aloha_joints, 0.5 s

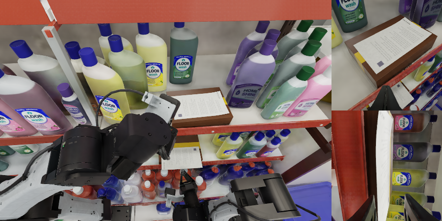R joints 93 110 30 32 78 -43, 149 -18 67, 97 19 -16, 16 5 99, 29. L joints -78 74 108 -70 -40 -24, 161 58 462, 76 -49 -44, -54 -84 0, 0. Camera -86 77 821, 62 -3 -78, -3 -100 2
[-1.366, 1.288, 1.892, -1.216, -0.698, -0.424, 0.00, 1.623, 1.923, 0.517, 0.558, 1.354, -0.750, 0.30]

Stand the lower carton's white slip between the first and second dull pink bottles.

[-1.352, 1.298, 1.926, -1.223, -0.689, -0.403, 0.00, 1.625, 1.918, 0.514, 0.610, 1.371, -0.781, 0.31]
